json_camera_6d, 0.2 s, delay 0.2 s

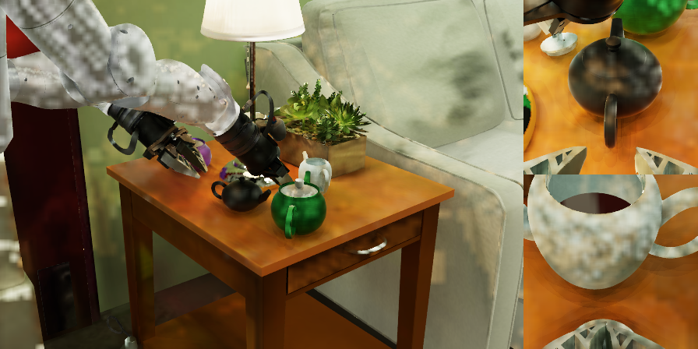R 54 30 1363, 60 59 54, 44 32 -84, 7. L -137 -8 1358, 75 66 -5, -39 38 -84, 27. Camera 576, 0 -92 -38
{"right": {"position": [0.054, 0.030, 1.363], "rotation": [0.672, -0.737, 0.064, 0.436, 0.325, -0.840], "gripper": 0.007}, "left": {"position": [-0.137, -0.008, 1.358], "rotation": [0.529, -0.654, -0.541, -0.390, 0.378, -0.839], "gripper": 0.027}}

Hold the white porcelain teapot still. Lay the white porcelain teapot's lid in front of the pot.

{"right": {"position": [0.051, 0.031, 1.362], "rotation": [0.672, -0.737, 0.065, 0.436, 0.324, -0.840], "gripper": 0.032}, "left": {"position": [-0.137, -0.008, 1.358], "rotation": [0.529, -0.654, -0.541, -0.390, 0.378, -0.839], "gripper": 0.029}}
